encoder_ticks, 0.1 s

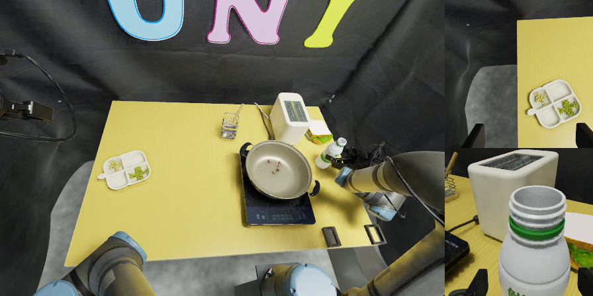R joints -132 -124 -118 1 148 -57, 496 -623 105, 78 45 -44, 51 -86 1, 88. L joints -46 -54 -109 -84 72 42, 375 372 432, 50 3 -87, 0 -100 -4, 87. Camera 0 0 854, 56 -14 -82, -8 -99 12
545,638,708,2059,3734,1405,88,1529,1437,805,1089,2873,2521,87

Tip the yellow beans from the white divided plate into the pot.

526,659,703,2015,3742,1372,88,1526,1429,784,1096,2874,2504,86
